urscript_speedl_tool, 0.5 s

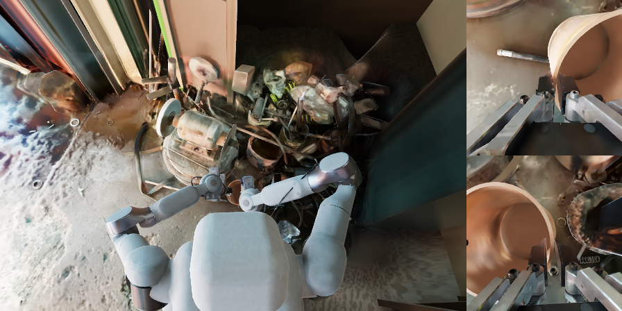R 105 1326 377, 6 92 38, 99 -11 12, 11. L -6 1353 369, 22 97 14, 97 -23 6, 6. Camera 1503, 2 92 40, 100 -2 0

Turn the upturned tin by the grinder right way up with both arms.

speedl(in_tool([0.001, 0.005, -0.022, 0.17, -0.26, 0.55]), a=5) # right
rq_move(255) # right
speedl(in_tool([0.048, 0.018, -0.051, 0.31, -0.31, 0.45]), a=5) # left
rq_move(255) # left
